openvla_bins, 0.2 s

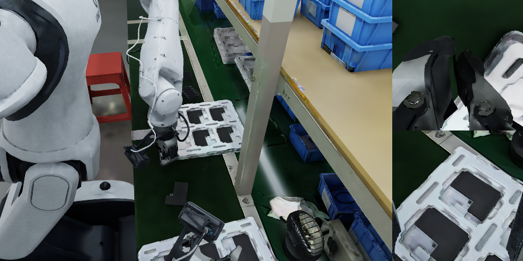R 45 222 578, 54 -23 81, 81 39 -43, 81. L -88 93 896, 0 74 67, -61 -54 59, 1. Camera 726, 0 -74 -67

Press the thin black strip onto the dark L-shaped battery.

128 128 128 128 128 128 170 126 136 120 128 106 108 0
